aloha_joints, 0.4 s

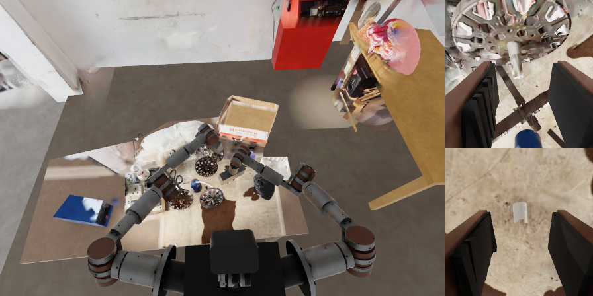R joints -37 92 42 -62 37 94 29, 450 -19 60, 6 10 -99, 45 -89 -6, 34. L joints -149 -101 134 -51 -29 92 -20, 610 79 165, 15 -8 -99, -56 -83 -2, 30. Camera -33 14 1336, 48 0 -88, -4 -100 -2
[-2.598, -1.770, 2.347, -0.889, -0.512, 1.608, -0.346, 0.42, -0.641, 1.614, 0.731, -1.078, 0.654, 1.636, 0.510, 0.47]

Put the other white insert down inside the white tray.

[-2.596, -1.772, 2.348, -0.894, -0.510, 1.608, -0.352, 0.41, -0.664, 1.653, 0.727, -0.955, 0.620, 1.558, 0.483, 0.46]
